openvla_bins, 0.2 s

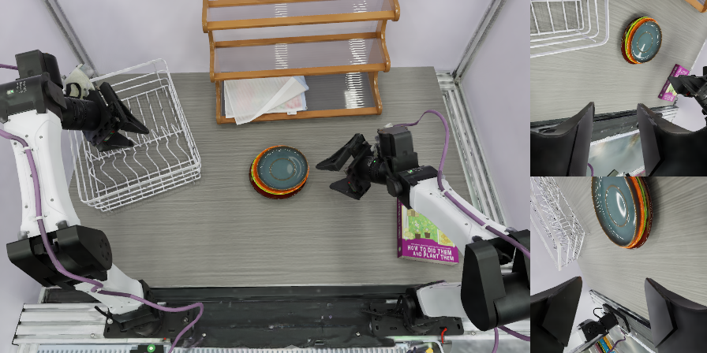R 154 -5 937, -57 -14 81, 53 68 50, 63. L -269 -89 807, 45 -5 89, 72 -57 -39, 42. Camera 958, -4 -49 -87

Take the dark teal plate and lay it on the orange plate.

128 128 128 128 128 128 180 128 128 128 128 128 128 118
